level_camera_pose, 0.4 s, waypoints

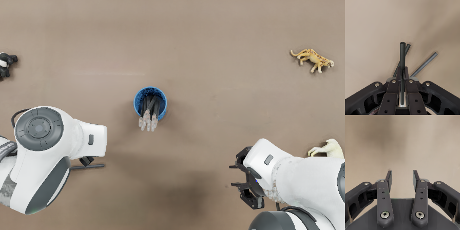R 164 767 -57, -31 95 -2, -7 0 100, 40. L -241 804 17, -13 99 -6, 66 4 -75, 7. Camera 883, 1 99 12, 100 -1 0
R541692236469595498493500600040 L440701254487599494566504425007

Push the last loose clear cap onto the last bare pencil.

R541692236469595497493501600040 L433710258480598493533500406000
